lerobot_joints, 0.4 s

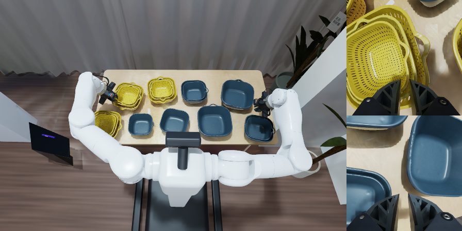R joints -65 -16 69 -81 -3 -2 76, 435 -468 149, 29 19 -94, 96 -9 28, 12. L joints 2 -35 22 -48 -12 -44 -56, 514 410 111, 16 -31 -94, -81 50 -31, 12. Camera -193 31 1240, 46 0 -89, 1 -100 0
{"right_j1.pos": -65.0, "right_j2.pos": -15.6, "right_j3.pos": 68.6, "right_j4.pos": -80.9, "right_j5.pos": -2.9, "right_j6.pos": -2.0, "right_j7.pos": 75.7, "right_grip.pos": 15, "left_j1.pos": 2.0, "left_j2.pos": -35.3, "left_j3.pos": 22.1, "left_j4.pos": -48.2, "left_j5.pos": -11.8, "left_j6.pos": -44.3, "left_j7.pos": -56.1, "left_grip.pos": 15}

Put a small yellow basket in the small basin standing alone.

{"right_j1.pos": -65.0, "right_j2.pos": -15.6, "right_j3.pos": 68.6, "right_j4.pos": -80.9, "right_j5.pos": -2.9, "right_j6.pos": -2.0, "right_j7.pos": 75.7, "right_grip.pos": 15, "left_j1.pos": 4.8, "left_j2.pos": -37.6, "left_j3.pos": 22.5, "left_j4.pos": -46.4, "left_j5.pos": -10.8, "left_j6.pos": -44.0, "left_j7.pos": -53.2, "left_grip.pos": 12}
